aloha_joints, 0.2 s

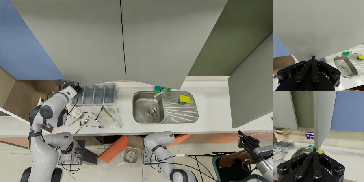R joints 11 -76 -51 -77 -6 77 -53, -35 -862 706, 94 14 -32, 15 -99 1, 0. L joints 9 -66 -25 -124 -19 117 -5, 307 188 717, 82 -10 -56, -16 -99 -6, 0. Camera -250 -203 1593, 50 -2 -87, -1 -100 2
[0.154, -1.159, -0.440, -2.162, -0.325, 2.044, -0.082, 0.00, 0.200, -1.323, -0.892, -1.350, -0.103, 1.335, -0.927, 0.00]

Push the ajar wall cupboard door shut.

[0.188, -1.071, -0.456, -2.122, -0.323, 2.080, -0.065, 0.00, 0.376, -1.296, -0.943, -1.147, -0.088, 1.254, -0.981, 0.01]
